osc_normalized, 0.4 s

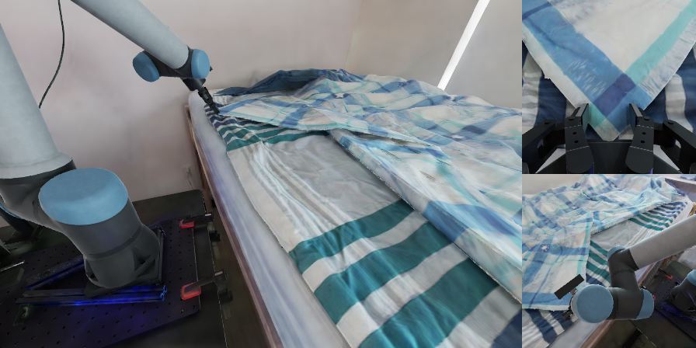R 468 -318 224, 0 -50 -86, -100 -1 0, 46. Camera -380 -212 466, 77 -29 -57, -34 -94 1

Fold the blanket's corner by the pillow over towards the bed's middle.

[-0.002, -0.001, -0.024, 0.000, 0.000, 0.000, -0.09]
